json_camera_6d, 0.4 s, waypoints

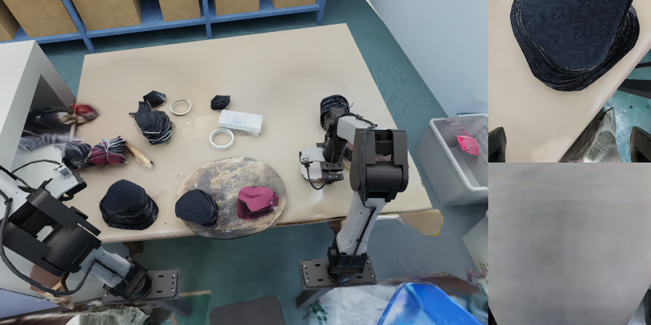R 284 26 985, 2 54 84, 0 -84 54, 97. L -463 122 776, 30 26 92, 69 61 -40, 84. Camera 861, -2 -54 -84
{"right": {"position": [0.284, 0.026, 0.985], "rotation": [-1.000, 0.014, 0.018, -0.002, -0.842, 0.539], "gripper": 0.097}, "left": {"position": [-0.463, 0.122, 0.776], "rotation": [0.662, -0.749, -0.002, 0.686, 0.607, -0.402], "gripper": 0.084}}

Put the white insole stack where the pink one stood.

{"right": {"position": [0.286, 0.020, 0.983], "rotation": [-1.000, 0.024, 0.017, -0.011, -0.852, 0.523], "gripper": 0.098}, "left": {"position": [-0.463, 0.121, 0.776], "rotation": [0.662, -0.750, -0.004, 0.686, 0.607, -0.401], "gripper": 0.083}}
